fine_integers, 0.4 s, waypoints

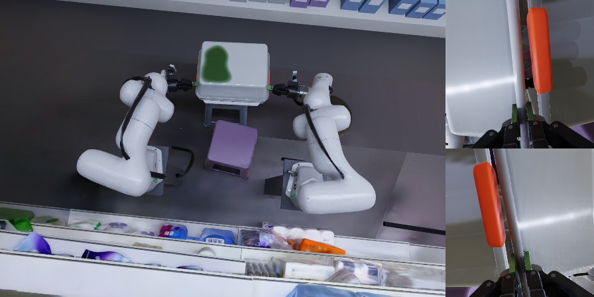R -569 -219 -492, -17 99 -3, 0 3 100, 13. L -591 197 -487, -8 -100 -2, 0 2 -100, 14. Camera 20 -3 946, -16 -2 -99, -11 99 0
-56885,-21927,-49156,1830,-21639,-21047,1300,-59057,19750,-48701,-854,-22061,21586,1353

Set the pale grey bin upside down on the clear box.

-57118,-21929,-49480,1832,-21704,-20957,37,-59094,19762,-49187,-830,-22164,21501,0
